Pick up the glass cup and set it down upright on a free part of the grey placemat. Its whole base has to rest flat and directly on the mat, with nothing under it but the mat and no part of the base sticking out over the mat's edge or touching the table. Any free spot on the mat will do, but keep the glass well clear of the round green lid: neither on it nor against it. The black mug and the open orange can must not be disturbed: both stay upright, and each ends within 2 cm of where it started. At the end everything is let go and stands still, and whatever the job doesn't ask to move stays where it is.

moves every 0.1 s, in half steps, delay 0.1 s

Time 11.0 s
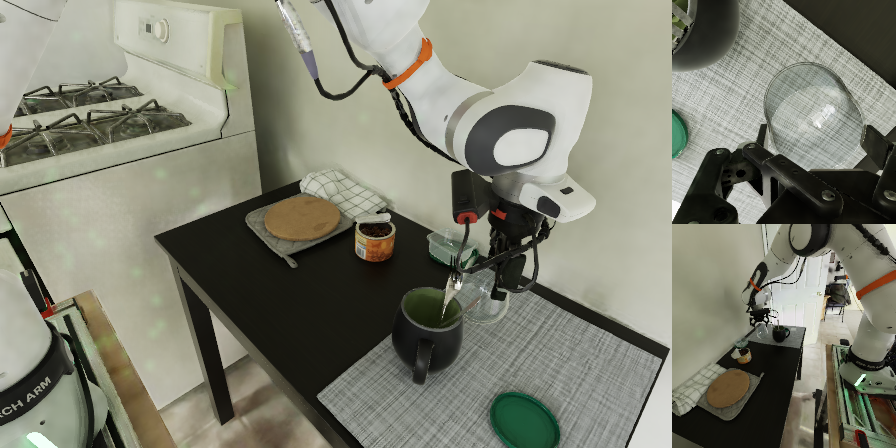C534 R567614373500600500526500597087e468490342

R504488502
R496494500
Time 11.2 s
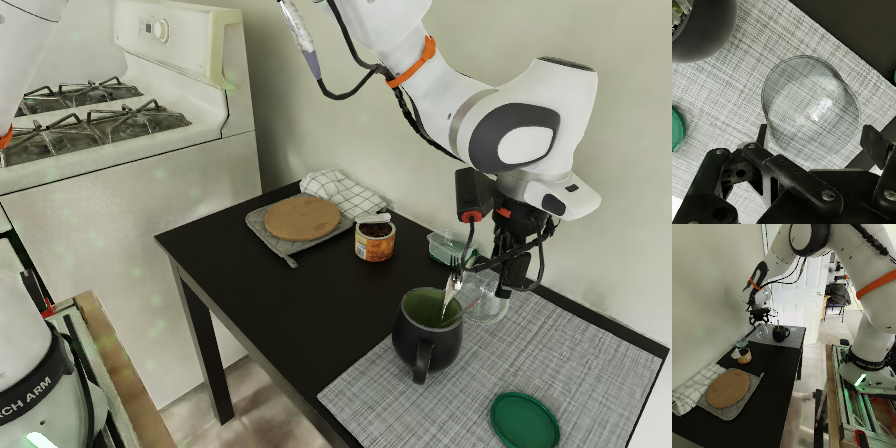C534 R569613373500600500525500597087e468490341

R493496500
R490498499
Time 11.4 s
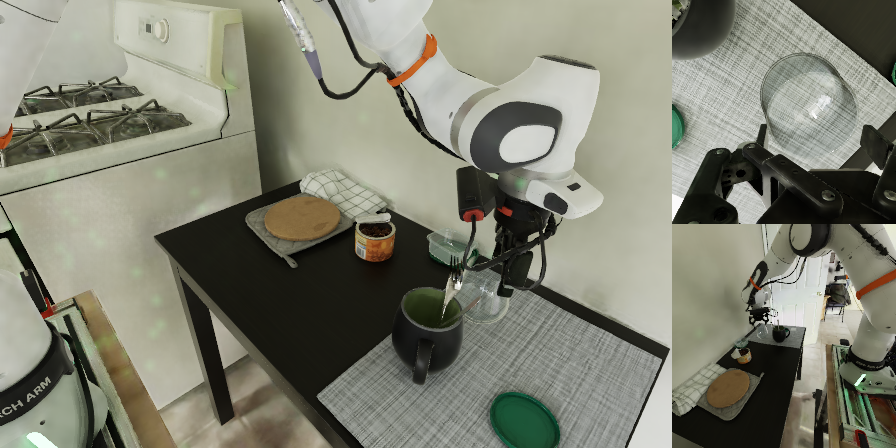C534 R569613373501600501525499597087e468490341

R490488499
R487476498
R483444496
R477416493
R473398491
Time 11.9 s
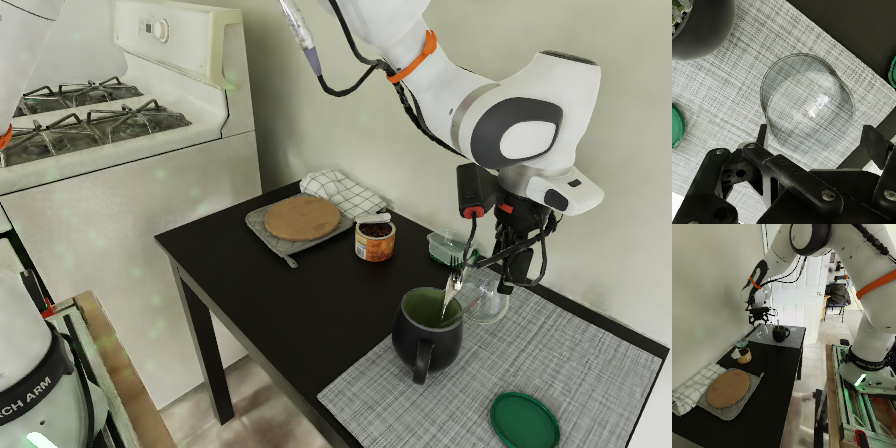C534 R569609373500600501525499597087e467488341

R469394488
R468416487
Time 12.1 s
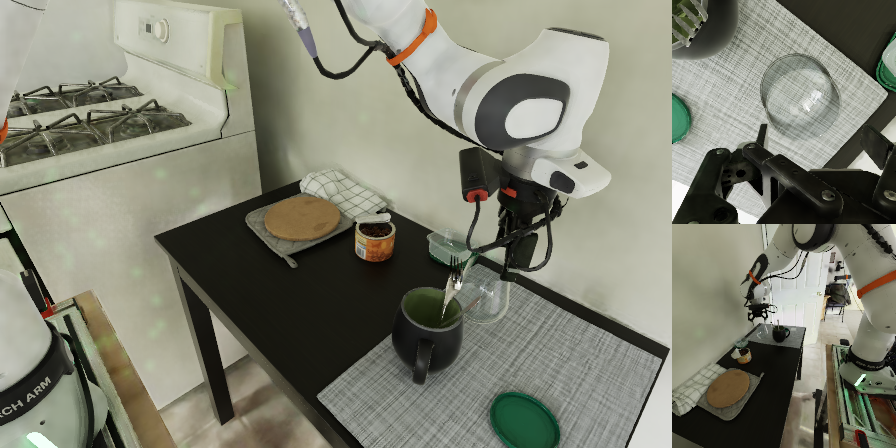C534 R569603374500600502525498597087e466486340

R469442484
R472472485
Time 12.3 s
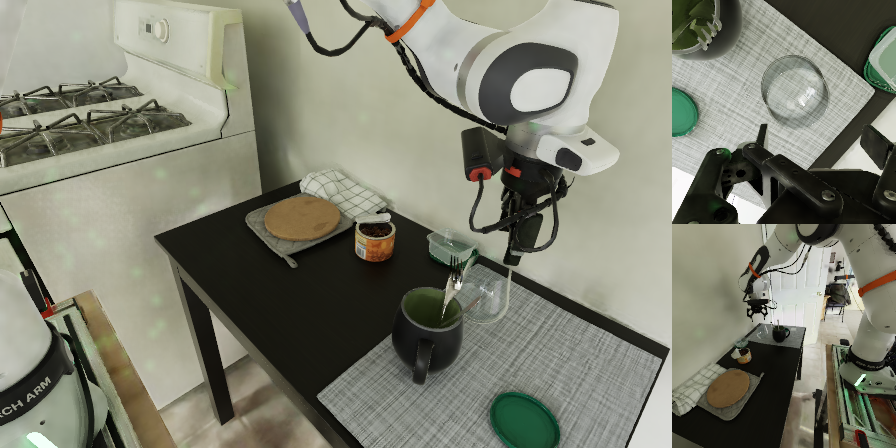C534 R568595374500600503525497597087e463482339

R476490484494502501500
R479500485494502501500
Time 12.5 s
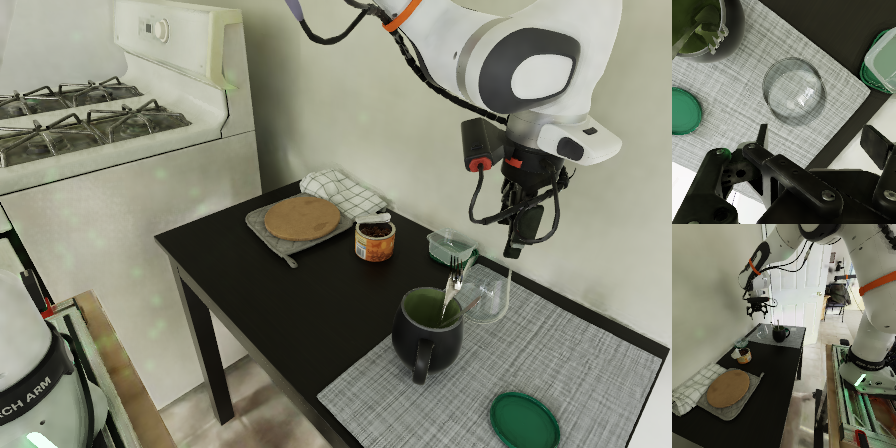C534 R567594374500600503525497597087e462481338

R482500486494502501500
R482498486494502501500
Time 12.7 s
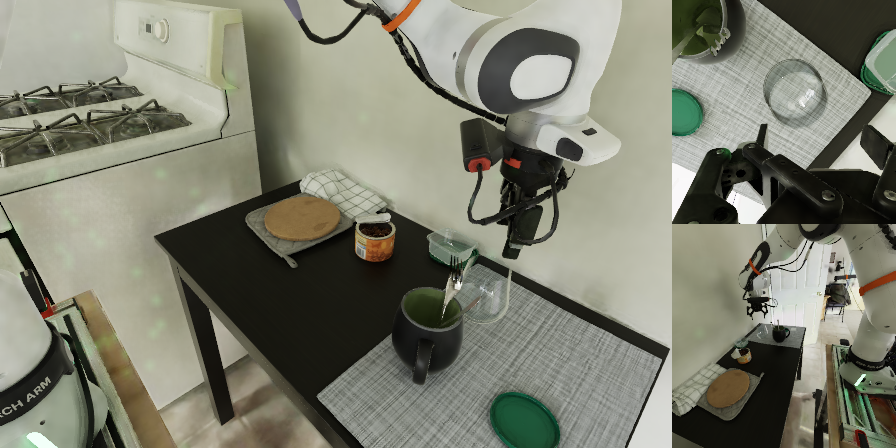C534 R567594374500600503525497597087e462481338

R484498486
R485496488
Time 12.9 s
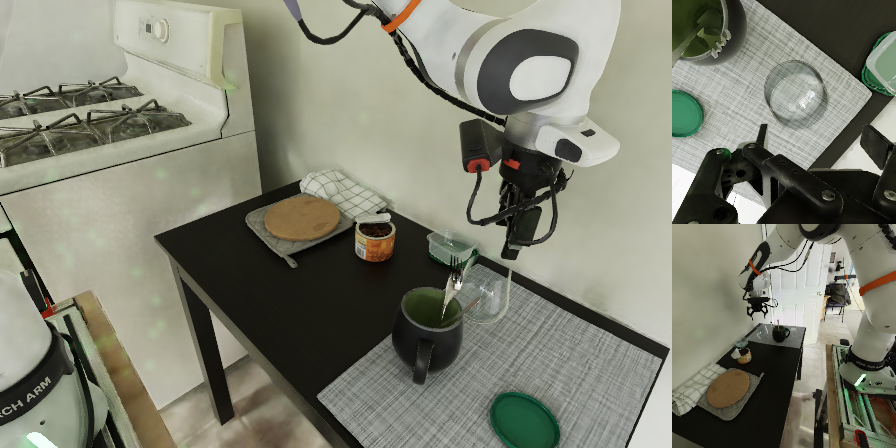C534 R566594374499600502525498597087e462481338

R490494487
R494494490
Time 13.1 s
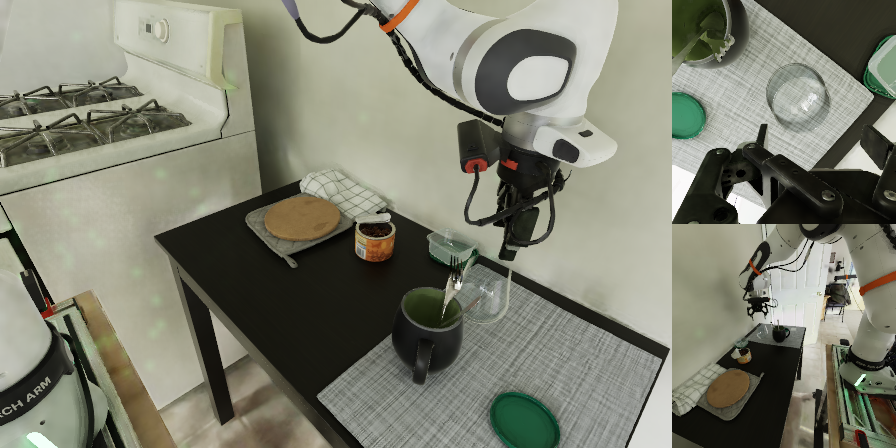C534 R565594373499600501525499597087e461480338

R497496492
hold
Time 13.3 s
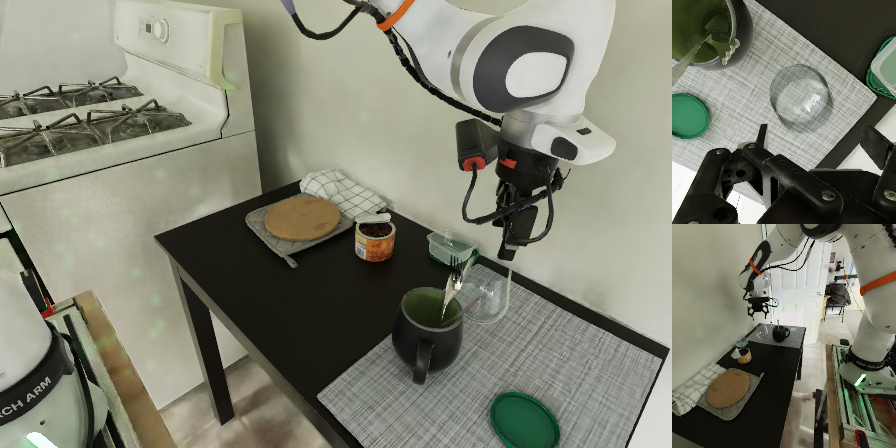C534 R565593372499600500526500597087e460480338

hold
R503502501
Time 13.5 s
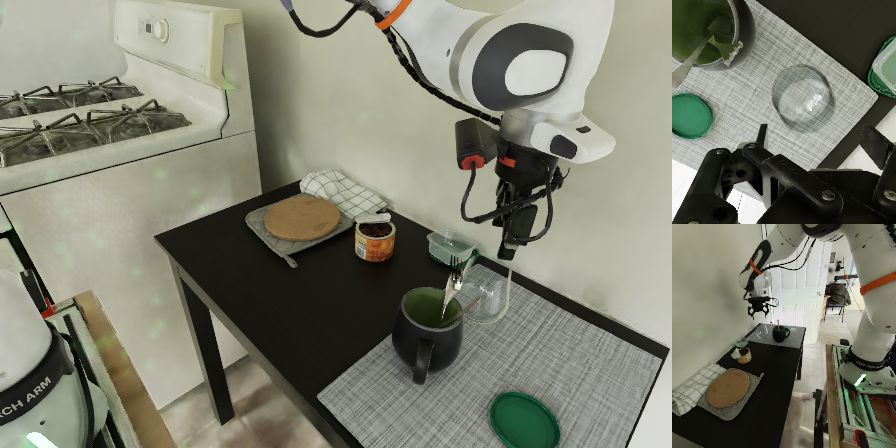C534 R564593372499600500526500597087e460480338

R504502502
R504502502
R504502502
R504502502
R504502502
R504502502
R504502502
R504502502
R504502502
R504502502
R504502502
R504502502
R504502502
R504502502
R504502502
R504502502
R503502501
hold
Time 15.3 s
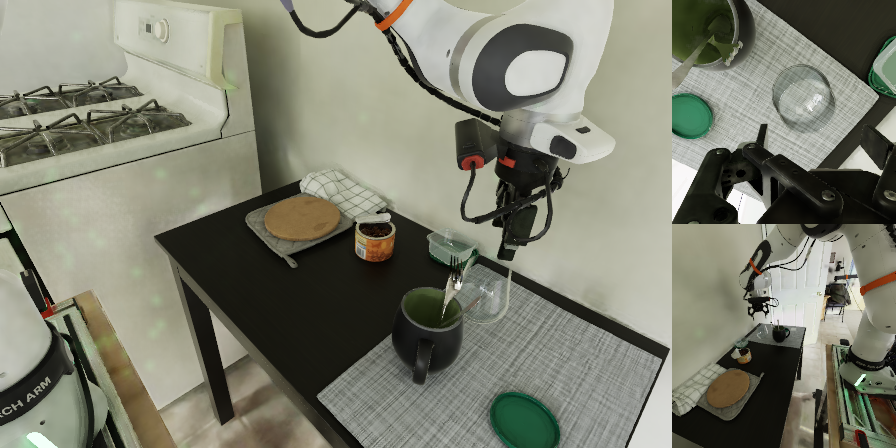C534 R565594372499600500526500597087e460480338

hold
hold
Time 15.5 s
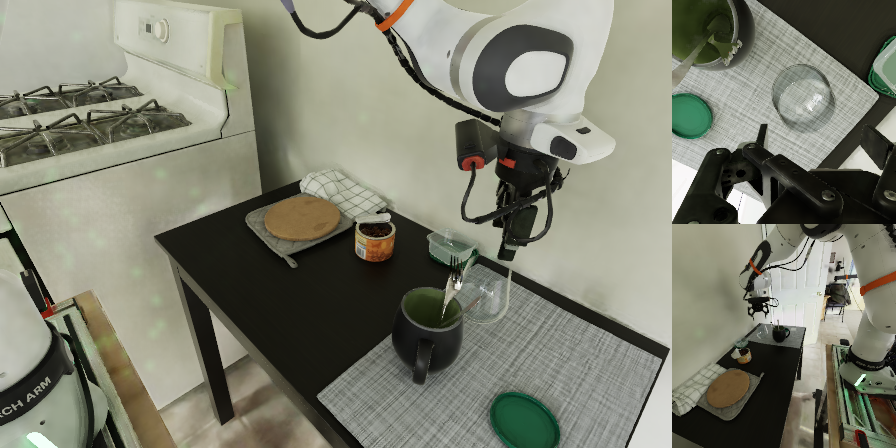C534 R565594372499600500526500597087e460480338

hold
hold
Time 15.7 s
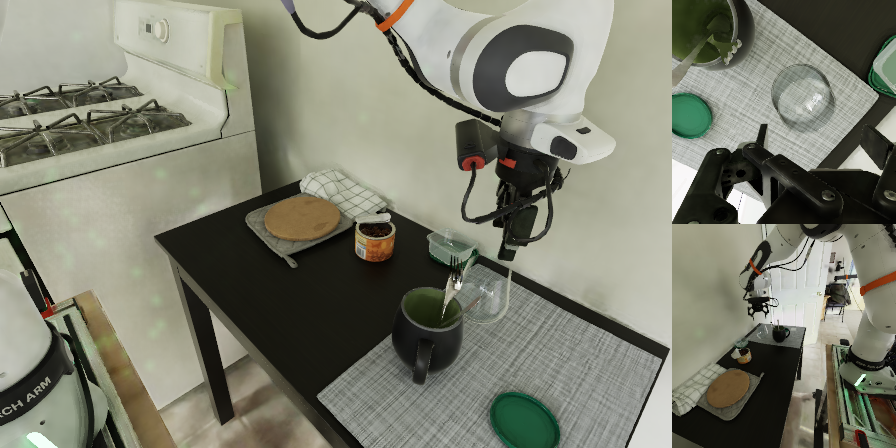C534 R565594372499600500526500597087e460480338

done
